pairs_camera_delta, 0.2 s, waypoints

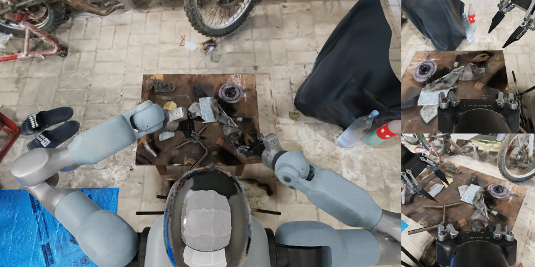R 157 22 1107, -37 -27 89, 85 -49 20, 68. L 15 -15 1149, 61 12 79, 12 96 -25, 70. Camera 1180, -2 -42 -91

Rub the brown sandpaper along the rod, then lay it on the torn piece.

R: position x=-34 y=+11 z=+10 rotation rx=-5.6 ry=+1.1 rz=-5.2 grip=-17 | L: position x=+24 y=-3 z=+24 rotation rx=-2.0 ry=-2.5 rz=+13.3 grip=-14
